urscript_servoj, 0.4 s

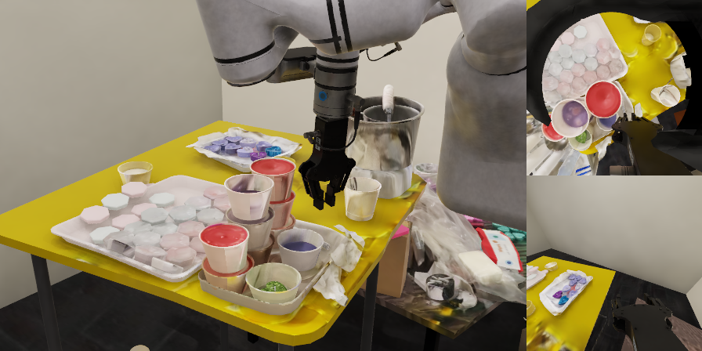R joints 23 83 -52 -56 -107 -71 124, 528 -429 154, 78 29 -55, 36 -93 2, 62. L joints -63 -82 120 123 99 104 -249, 227 125 84, 6 -3 -100, -41 -91 0, 17. Camera -139 820 462, 52 -75 -40, -82 -57 0
servoj([0.4080, 1.4566, -0.9030, -0.9804, -1.8716, -1.2366, 2.1710]) # right
rq_move(0) # right
servoj([-1.0920, -1.4350, 2.0876, 2.1466, 1.7344, 1.8200, -4.3518]) # left
rq_move(186) # left

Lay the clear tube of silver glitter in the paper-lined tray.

servoj([-1.0966, -1.4858, 2.1354, 2.1136, 1.7826, 1.8017, -4.3545]) # left
rq_move(190) # left
